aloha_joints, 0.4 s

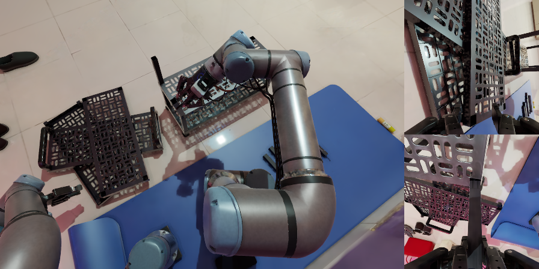R joints 56 -108 111 -65 -47 -140, 388 -106 350, 9 76 -64, -98 -3 -17, 22. L joints 122 -73 112 -96 -135 232, 369 403 123, 3 -81 -59, -9 -59 80, 48. Camera -2 24 1003, 34 -20 -92, -51 -86 0
[2.134, -1.266, 1.959, -1.670, -2.350, 4.047, 0.55, 0.985, -1.887, 1.938, -1.136, -0.820, -2.445, 0.25]

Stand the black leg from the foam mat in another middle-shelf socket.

[2.134, -1.266, 1.959, -1.670, -2.350, 4.047, 0.56, 0.972, -1.810, 1.889, -1.050, -0.812, -2.473, 0.00]
